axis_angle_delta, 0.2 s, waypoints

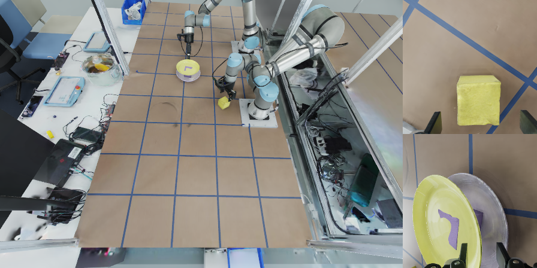R 518 -103 89, 0 68 -73, -1 -73 -68, 36. L 245 306 96, 0 0 -100, 57 -82 0, 87. Camera 455 1136 1013, -4 -50 -87, -100 0 5

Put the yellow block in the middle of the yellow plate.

right position: -0.4 -6.6 4.6; rotation: -0.27 -0.96 -0.06 0.1; gripper: 7.6
left position: 0.0 -0.1 -5.0; rotation: -0.09 0.63 0.77 0.2; gripper: 4.8
